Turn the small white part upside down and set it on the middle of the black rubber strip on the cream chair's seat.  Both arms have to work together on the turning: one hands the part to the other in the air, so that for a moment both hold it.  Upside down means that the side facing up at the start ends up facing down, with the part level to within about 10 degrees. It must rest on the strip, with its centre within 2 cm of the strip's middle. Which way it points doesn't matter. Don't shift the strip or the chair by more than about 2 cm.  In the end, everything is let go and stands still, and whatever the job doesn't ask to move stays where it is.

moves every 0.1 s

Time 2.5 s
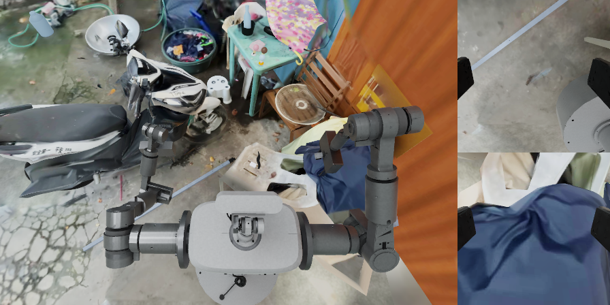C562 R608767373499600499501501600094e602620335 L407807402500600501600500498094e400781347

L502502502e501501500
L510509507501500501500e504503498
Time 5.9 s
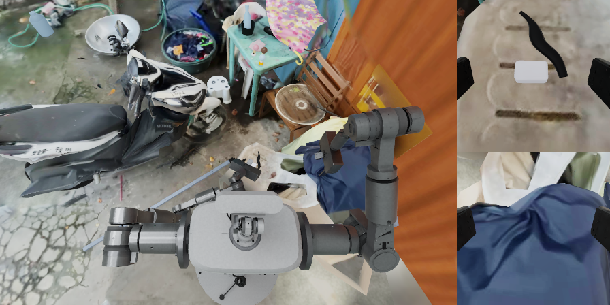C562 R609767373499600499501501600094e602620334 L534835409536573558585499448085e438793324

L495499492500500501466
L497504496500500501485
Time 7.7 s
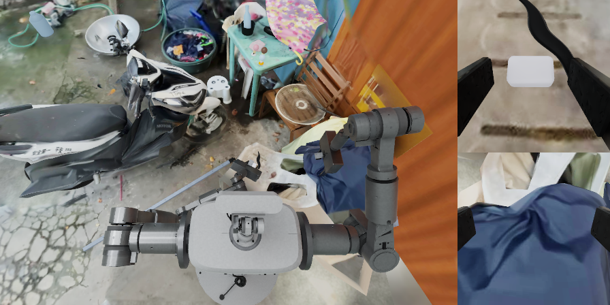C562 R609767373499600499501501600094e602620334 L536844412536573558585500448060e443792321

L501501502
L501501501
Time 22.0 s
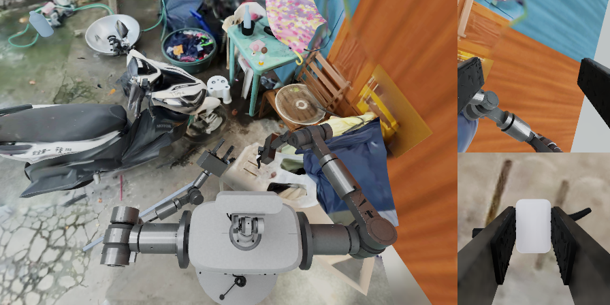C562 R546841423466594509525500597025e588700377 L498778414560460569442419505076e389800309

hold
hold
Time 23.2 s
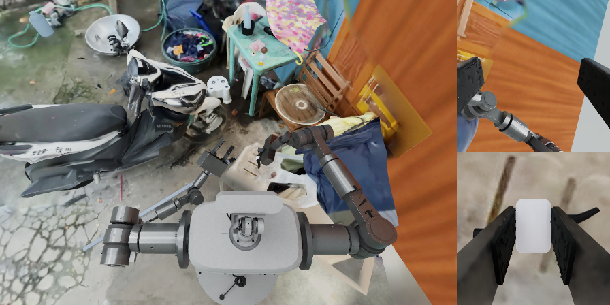C562 R545843422466594509525500597025e590702378 L498778414560460569442419505076e389800309

R500503499
R500503499
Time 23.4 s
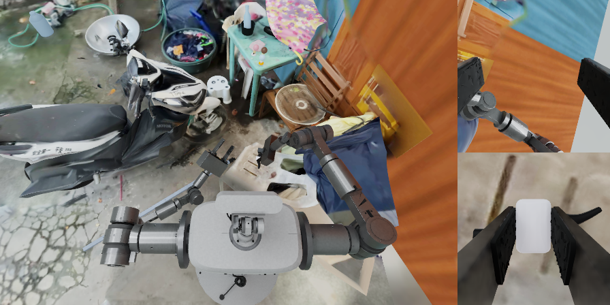C562 R545844422466594509525500597025e590702378 L498778414560460569442419505076e389800309

R499502500
R499502500
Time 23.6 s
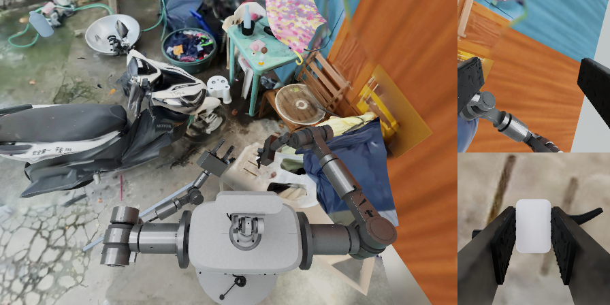C562 R545844422466594509525500597025e590703378 L498778414560460569442419505076e389800309

R499502499
Re507503501
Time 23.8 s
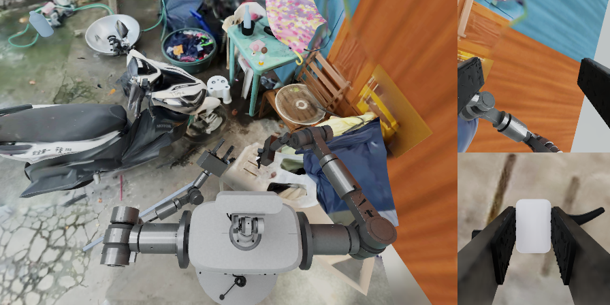C562 R545844422466594509525500597025e590703378 L498778414560460569442419505076e389800309

R500502500e507503501
R501502501
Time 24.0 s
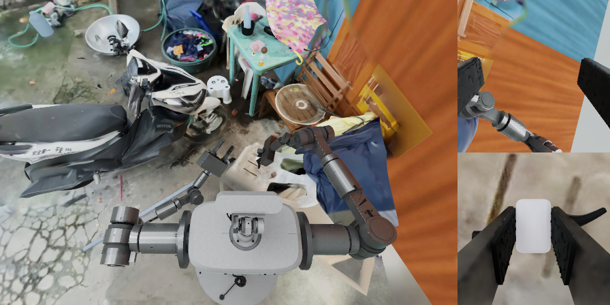C562 R545845422466594509525500597025e591704378 L498778414560460569442419505076e389800309

R500502500
R500502500
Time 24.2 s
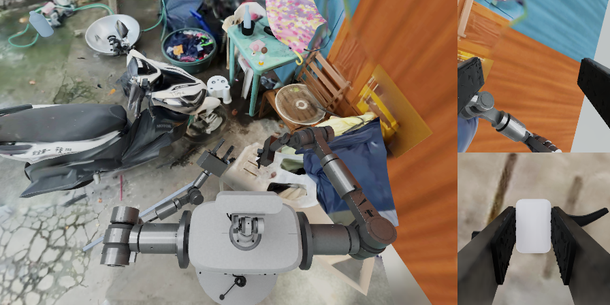C562 R545845422466594509525500597025e591704378 L498778414560460569442419505076e389800309

R500503500
R500502500
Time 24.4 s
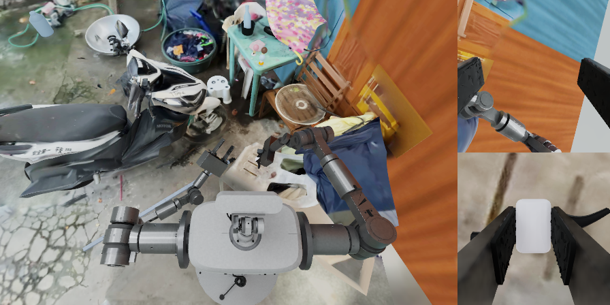C562 R545846421466594509525500597025e591705378 L498778414560460569442419505076e389800309

R500502500
hold
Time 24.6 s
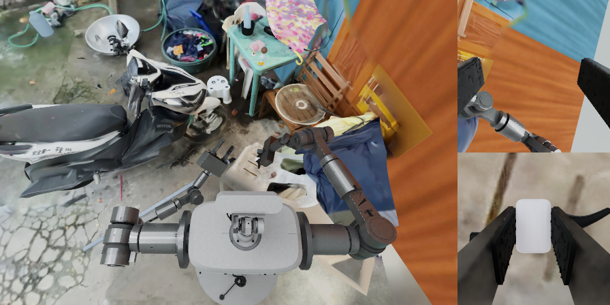C562 R545846421466594509525500597025e591705378 L498778414560460569442419505076e389800309

R500502500
R500503500
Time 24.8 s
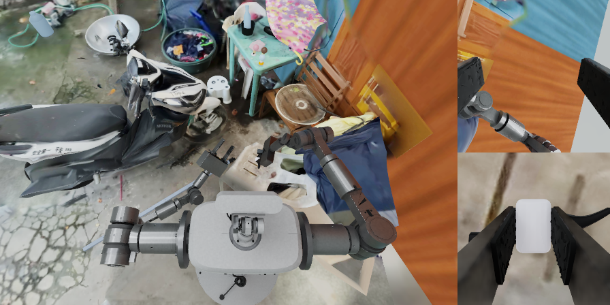C562 R545846422466594509525500597025e591705378 L498778414560460569442419505076e389800309

R500503500
R500500500
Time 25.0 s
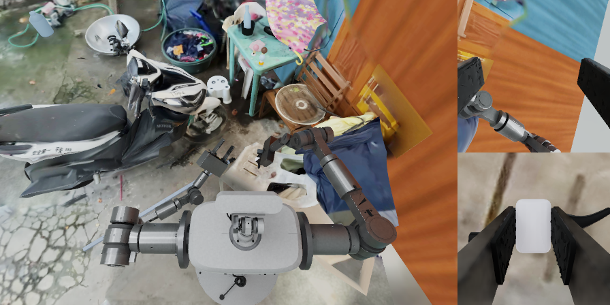C562 R545846422466593508525500597025e591705378 L498778414560460569442419505076e389800309

R500500500
R500500500
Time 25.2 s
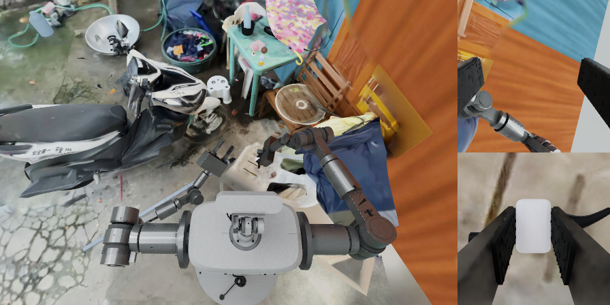C562 R545846422466593509525500597025e591705378 L498778414560460569442419505076e389800309

R500499500
R501498500
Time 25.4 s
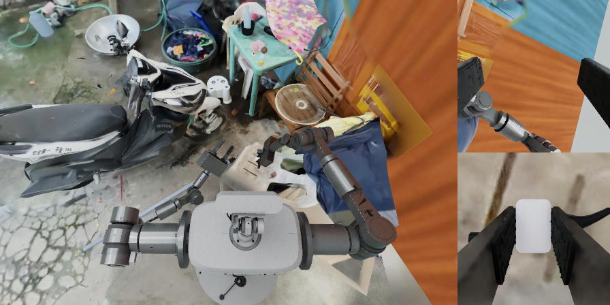C562 R545846422466594509525500597025e591705378 L498778414560460569442419505076e389800309

R501498499
hold
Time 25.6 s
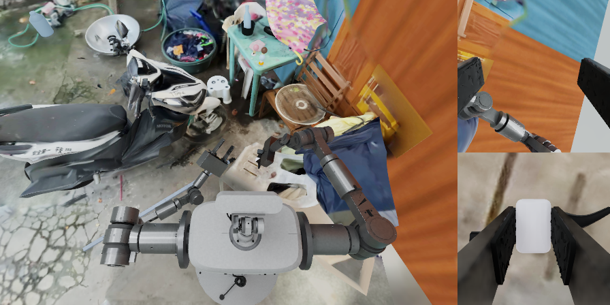C562 R545846421466594509525500597025e591705378 L498778414560460569442419505076e389800309

hold
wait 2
R500500500500500500526
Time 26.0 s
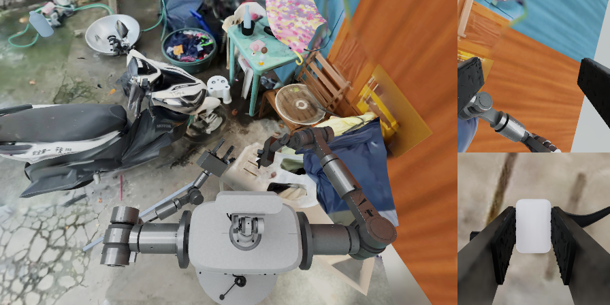C562 R545846421466594509525500597028e591705378 L498778414560460569442419505076e389800309

R500500500500500500526
R500500500500500500520
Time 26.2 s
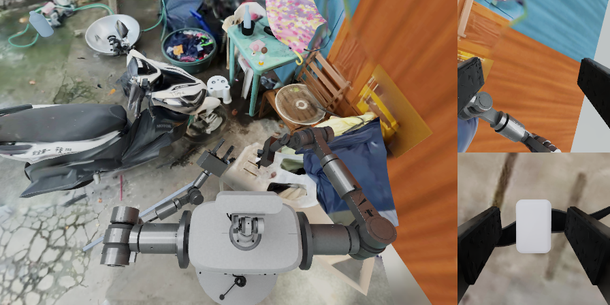C562 R545846421466594509525500597050e591705378 L498778414560460569442419505076e389800309

hold
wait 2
R500493500
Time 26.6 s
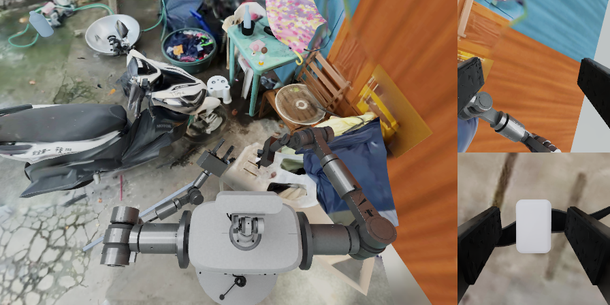C562 R545846421466594509525500597050e591704378 L498778414560460569442419505076e389800309

R500486500
R504471501
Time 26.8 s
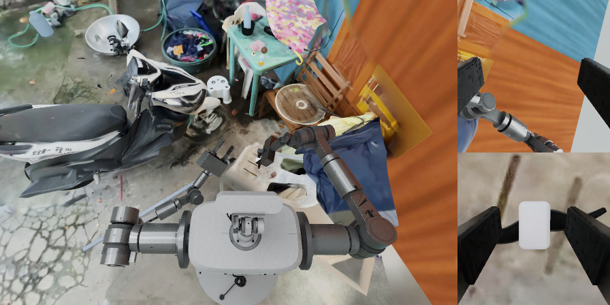C562 R545842421466594509525500597050e592700378 L498778414560460569442419505076e389800309

R509460499
R511459500
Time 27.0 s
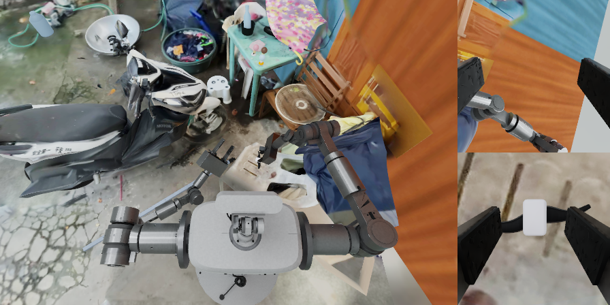C562 R547834420466594509525500597050e593692377 L498778414560460569442419505076e389800309

R511464500
R506480500
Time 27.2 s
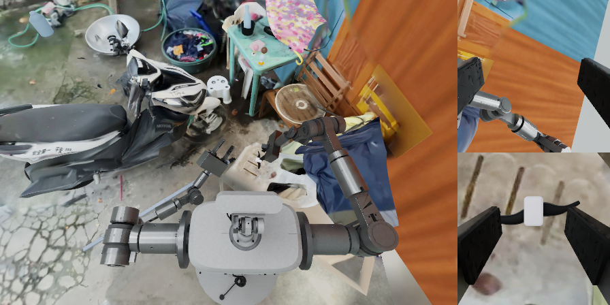C562 R549827420466594509525500597050e595686377 L498778414560460569442419505076e389800309

R501493501
hold
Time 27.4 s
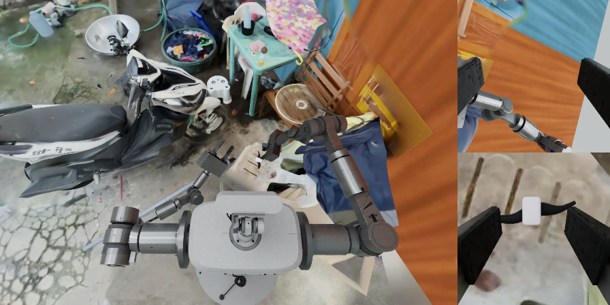C562 R550826421466594509525500597050e595685377 L498778414560460569442419505076e389800309

hold
hold
